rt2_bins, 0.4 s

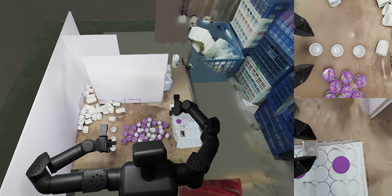R 553 -265 60, 24 0 -97, -9 -100 -2, 36. L 285 270 168, 31 0 -95, 6 -100 1, 59. Camera -109 13 1417, 53 -3 -85, -5 -100 0

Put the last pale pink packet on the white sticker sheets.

0 133 105 119 126 127 128 177 128 128 128 128 128 128 113
